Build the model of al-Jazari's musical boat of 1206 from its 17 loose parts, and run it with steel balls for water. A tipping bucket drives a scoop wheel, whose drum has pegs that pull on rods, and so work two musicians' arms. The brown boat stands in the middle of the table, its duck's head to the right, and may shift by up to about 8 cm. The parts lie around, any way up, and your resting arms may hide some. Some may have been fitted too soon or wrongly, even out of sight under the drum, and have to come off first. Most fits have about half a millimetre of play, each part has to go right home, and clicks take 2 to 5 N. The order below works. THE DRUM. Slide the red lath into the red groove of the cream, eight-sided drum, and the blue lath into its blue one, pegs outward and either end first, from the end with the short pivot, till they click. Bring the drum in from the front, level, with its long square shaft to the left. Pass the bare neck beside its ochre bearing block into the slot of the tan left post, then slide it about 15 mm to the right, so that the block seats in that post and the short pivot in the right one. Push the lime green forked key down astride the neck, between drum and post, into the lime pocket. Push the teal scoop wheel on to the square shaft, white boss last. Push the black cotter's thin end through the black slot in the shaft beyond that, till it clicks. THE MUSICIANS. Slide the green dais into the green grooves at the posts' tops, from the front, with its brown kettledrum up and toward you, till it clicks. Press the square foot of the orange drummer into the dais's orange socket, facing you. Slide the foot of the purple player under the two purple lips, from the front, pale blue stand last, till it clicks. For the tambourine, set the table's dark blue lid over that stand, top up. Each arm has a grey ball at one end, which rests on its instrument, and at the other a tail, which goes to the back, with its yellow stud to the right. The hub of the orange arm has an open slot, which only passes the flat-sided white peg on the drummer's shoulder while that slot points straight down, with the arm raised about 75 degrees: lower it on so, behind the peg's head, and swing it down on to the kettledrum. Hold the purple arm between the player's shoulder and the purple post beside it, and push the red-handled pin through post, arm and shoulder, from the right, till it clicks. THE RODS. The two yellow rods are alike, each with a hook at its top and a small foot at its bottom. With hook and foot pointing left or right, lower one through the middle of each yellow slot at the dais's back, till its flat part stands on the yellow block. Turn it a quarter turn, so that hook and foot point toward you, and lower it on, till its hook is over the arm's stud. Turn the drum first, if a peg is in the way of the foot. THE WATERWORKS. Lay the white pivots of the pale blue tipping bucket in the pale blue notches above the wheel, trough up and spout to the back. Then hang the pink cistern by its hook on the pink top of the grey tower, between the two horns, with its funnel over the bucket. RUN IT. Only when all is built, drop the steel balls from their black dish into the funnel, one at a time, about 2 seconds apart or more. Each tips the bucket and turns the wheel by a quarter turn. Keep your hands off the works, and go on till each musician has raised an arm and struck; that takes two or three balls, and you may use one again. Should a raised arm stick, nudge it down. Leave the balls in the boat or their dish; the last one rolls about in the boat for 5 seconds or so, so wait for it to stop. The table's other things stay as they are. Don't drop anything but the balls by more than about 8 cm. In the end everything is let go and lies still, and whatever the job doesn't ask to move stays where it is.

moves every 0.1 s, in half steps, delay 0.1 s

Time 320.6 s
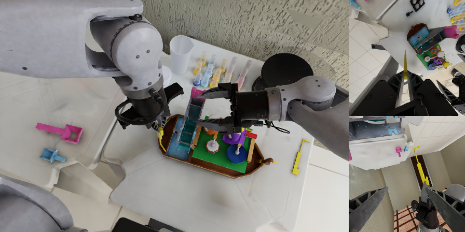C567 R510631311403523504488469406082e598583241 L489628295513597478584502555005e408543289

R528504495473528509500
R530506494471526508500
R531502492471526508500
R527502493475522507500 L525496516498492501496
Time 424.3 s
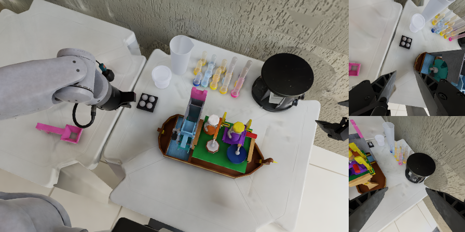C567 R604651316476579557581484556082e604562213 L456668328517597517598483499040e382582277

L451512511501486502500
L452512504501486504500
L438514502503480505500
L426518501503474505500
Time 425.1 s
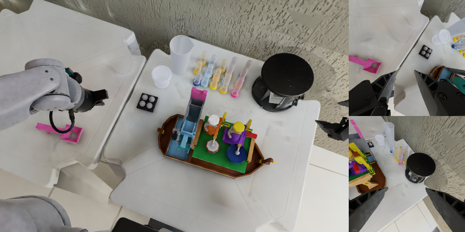C567 R604651316476579557581484556082e604562213 L435672331507597525597487521040e376584264

L443520486504476507500e492490471
L436522486506470509500e493488473
L455518485503480505500
L455520485504476507500
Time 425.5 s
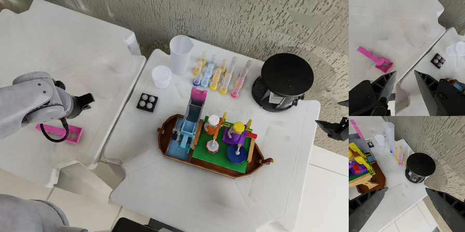C567 R604651316476579557581484556082e604562213 L421676329495595530591491541040e375583257

L445526485507468511500
L439534479507466511500
L441536480507466511500
L443538486505464513500
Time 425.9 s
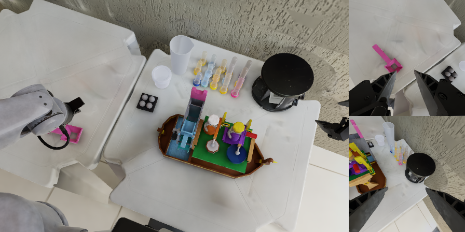C567 R604651316476579557581484556082e604562213 L411680327484593533581494558040e374583255

L446540491505466513500
L453542494505466513500
L453542494504466514500
L456542499504468514500
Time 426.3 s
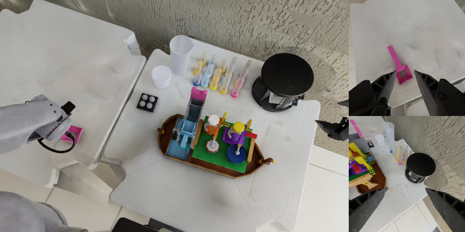C567 R604651316476579557581484556082e604562213 L399689326465588531560497580040e376584262

L459542502504468514500
L478526502501482510500
L483522505501486510500
L478524502503480510500
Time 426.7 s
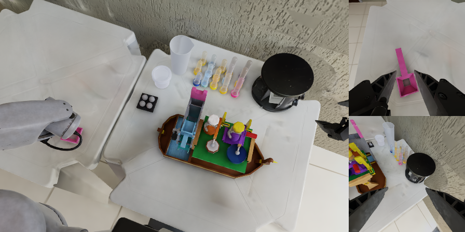C567 R604651316476579557581484556082e604562213 L392695326452584524544499590040e380585273

L478524504503482510500
L486516502502488506500
L488514503500490506500
L488514503500488506500
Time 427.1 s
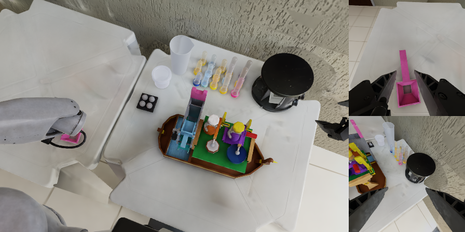C567 R604651316476579557581484556082e604562213 L388699326445581519533500594040e384587279

L491512506501490504500
L493508504501492504500e506514507
L493508504501492504500
L494510500501492504500
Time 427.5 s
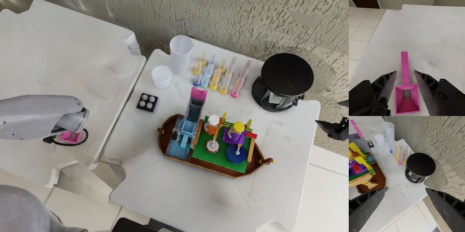C567 R604651316476579557581484556082e604562213 L386701327442580516527501596040e386589283

L492508502501494504500
L497506503501494504500
L499504502
hold
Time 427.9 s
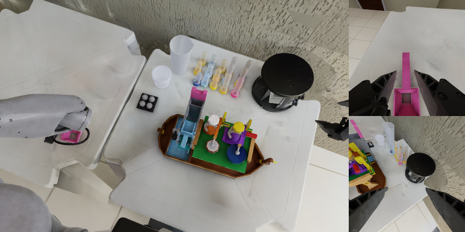C567 R604651316476579557581484556082e604562213 L385703327438578513521501598040e388591285

hold
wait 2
L488514503
L481526505
L478526504499500502500
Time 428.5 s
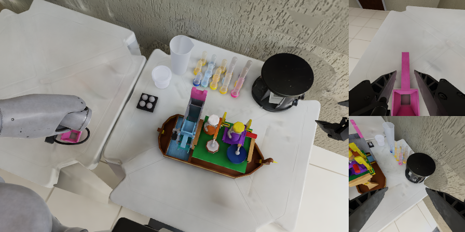C567 R604651316476579557581484556082e604562213 L383705328438578513521500598040e388592285

L486516504
L490514503
L490514503e496518491
L490514501e495520487
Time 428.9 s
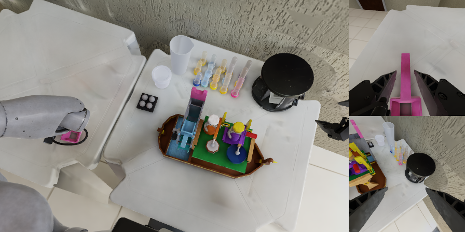C567 R604651316476579557581484556082e604562213 L381708329438577513521501598040e390594286

L490510494
L491508496
L492506502
L494508502
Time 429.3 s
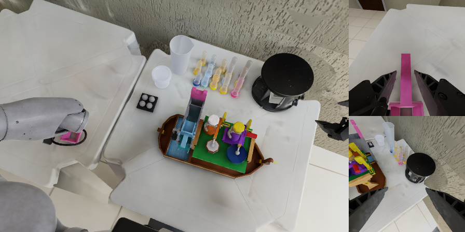C567 R604651316476579557581484556082e604562213 L379710328438577513521501598040e389596285

L494510502
L494510502
L496506501500502500460e496510491
L500502500500502500460e496510491
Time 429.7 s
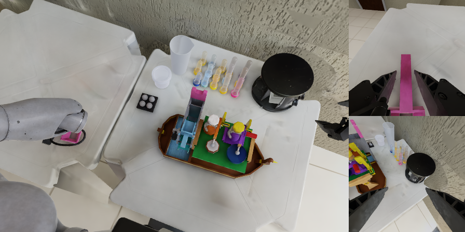C567 R604651316476579557581484556082e604562213 L378712329438577513521501598032e389597285

L498502494500498500476
L498500494498500501480
L498500494498500501480
L499502496500500500480
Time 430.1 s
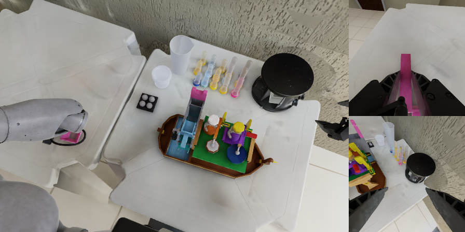C567 R604651316476579557581484556082e604562213 L378712329437577513521500598022e389598284

hold
hold
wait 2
L499480498
L499462498
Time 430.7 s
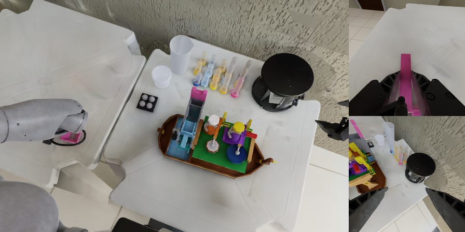C567 R604651316476579557581484556082e604562213 L378711329437577513521501598022e388597283

L507440511499506496490
L516432514496512491490
L544428534496522486490
L571428550498530484490
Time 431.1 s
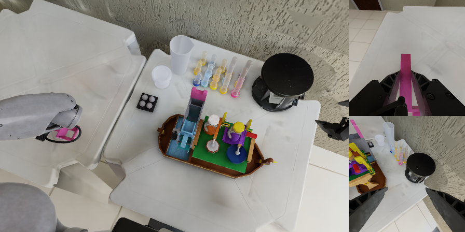C567 R604651316476579557581484556082e604562213 L379702329440579513526503597022e384592279

L579442550501526487490
L568458540502520491490
L564466533500520492490
L546474525500514494490
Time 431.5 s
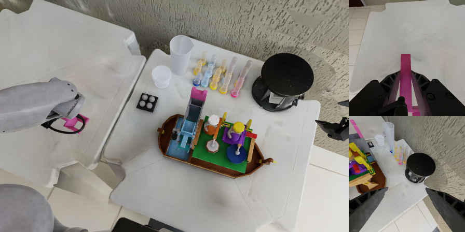C567 R604651316476579557581484556082e604562213 L394691337451584522545503589022e382588277

L548476525503514495490
L560474524501520496490
L573470526500522494490
L549476520503514495490
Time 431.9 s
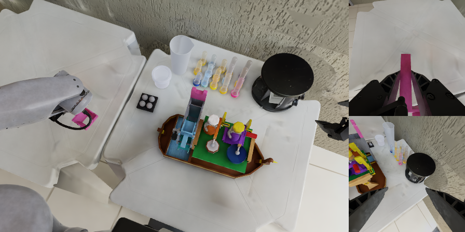C567 R604651316476579557581484556082e604562213 L403687340456586526554502584022e383588278

L550476518503516495490
L562474515501520496490
L573470520503522495490
L552478516503516495490
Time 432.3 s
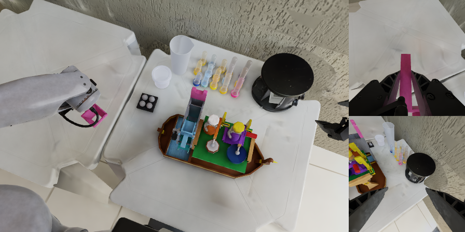C567 R604651316476579557581484556082e604562213 L416682343464587532566500575022e384588280

L552478511501516496490
L562474509501520498490
L575468509503522495490
L551476507503516497490
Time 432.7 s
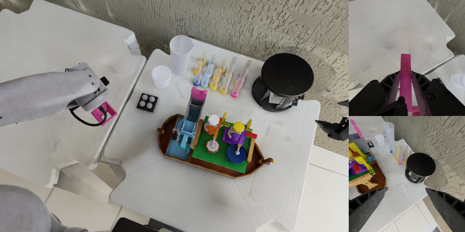C567 R604651316476579557581484556082e604562213 L427678344470588536575498566022e386588282

L551476505503516497490
L564474500501520498490
L575470501503524495490
L552476503503518497490
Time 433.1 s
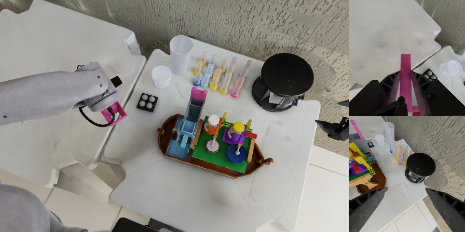C567 R604651316476579557581484556082e604562213 L439674344477589540583496556022e388588285

L551476499503518497490
L563472496503522497490
L573468494503524497490
L551478497502516499490
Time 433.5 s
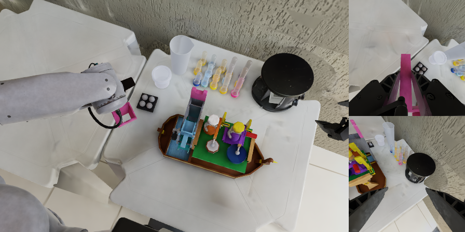C567 R604651316476579557581484556082e604562213 L450669343484589544590494543022e390588288

L550478495504516499490
L562472490503522497490
L573468487503526497490
L550476493503516497490
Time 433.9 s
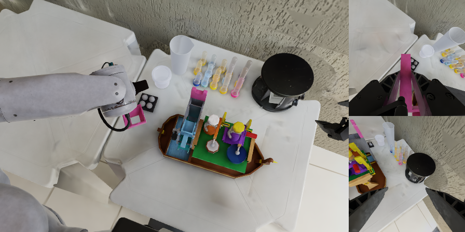C567 R604651316476579557581484556082e604562213 L462665340492588546595493530022e393588291

L551476491504516499490
L561472486502522499490
L572468483503526497490
L549478491503516497490
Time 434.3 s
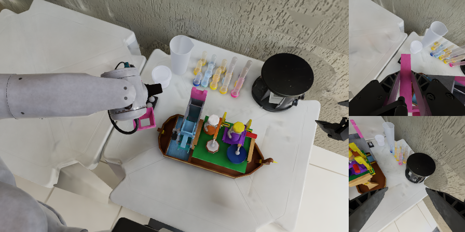C567 R604651316476579557581484556082e604562213 L473661337499588548598493517022e397588295

L549478489504518499490
L561474486504522501490
L572468483504524499490
L551476489502518499490
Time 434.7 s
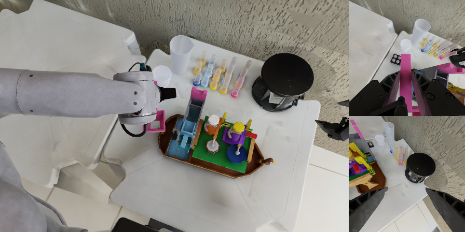C567 R604651316476579557581484556082e604562213 L484657334506587549600492502022e402587299

L551478491502518499490e530478521
L562476490504520499490e540472527
L572470492506524500490
L548480494502516501490
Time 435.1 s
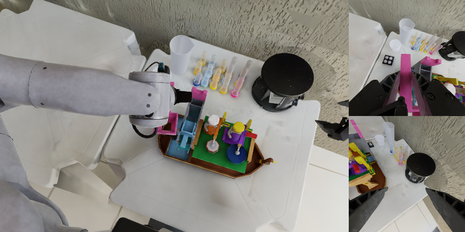C567 R604651316476579557581484556082e604562213 L495653331512587548599492488022e409584304

L545484499502514499490
L548484502502514501490
L548484502502514501490e539472517
L538486503502510499490e532468512
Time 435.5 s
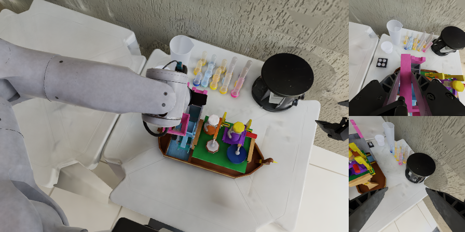C567 R604651316476579557581484556082e604562213 L505651330517587547597494477022e416583307

L527492509502508501490
L523498510501506504490
L521502509
L518500506501502502490
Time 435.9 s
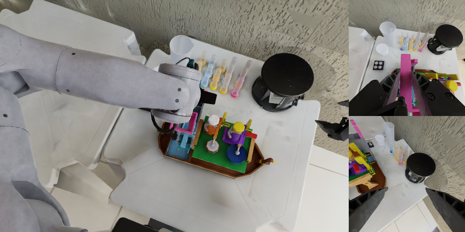C567 R604651316476579557581484556082e604562213 L510650331518587546596495472022e421579309

L514500505e522474505
L512500505501502502490e522470505
L511496510
L512498507501502502490
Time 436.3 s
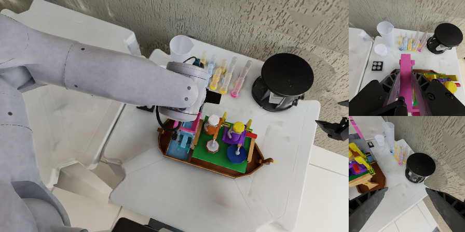C567 R604651316476579557581484556082e604562213 L513651331517587546596496471022e425576310

L512500505
L507498504
L502496501e506486500
L502496501e506486500
